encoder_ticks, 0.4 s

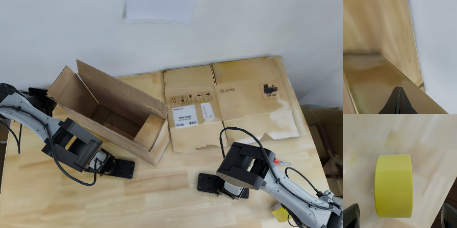R joints -114 75 58 -66 -14 -66, -55 -460 133, 18 -21 -96, -73 -68 2, 78. L joints 69 80 74 -77 34 -23, 179 429 209, 56 -10 -82, 83 3 56, 0. Camera -99 -40 970, 36 6 -93, 16 -99 0
750,2898,2708,1297,1884,1298,78,2828,2953,2889,1173,2437,1782,0

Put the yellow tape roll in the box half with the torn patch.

766,2911,2647,1351,1887,1318,78,2828,2953,2889,1173,2437,1782,0
